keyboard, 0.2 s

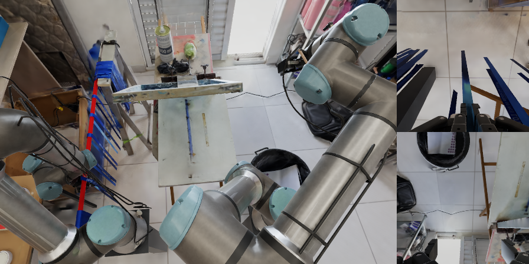R 294 557 531, -4 88 47, -100 0 -8, 88. L -545 1100 341, 35 94 3, -8 0 100, 11. Camera 989, -2 87 49, 100 3 0

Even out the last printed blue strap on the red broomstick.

L> a7 r22 x11
